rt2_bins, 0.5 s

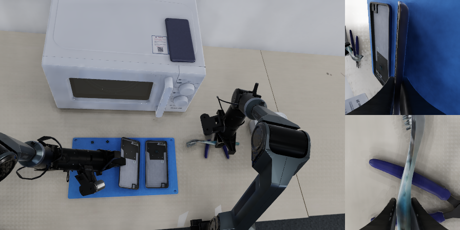R 284 -371 32, -22 2 -97, 97 -1 -22, 14. L 221 -42 41, 8 -84 -54, 4 55 -84, 6. Camera -5 -10 867, 41 -22 -88, -8 -98 21

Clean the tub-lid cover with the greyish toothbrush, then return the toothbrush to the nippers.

0 128 128 123 126 129 127 255 128 128 128 128 128 128 255
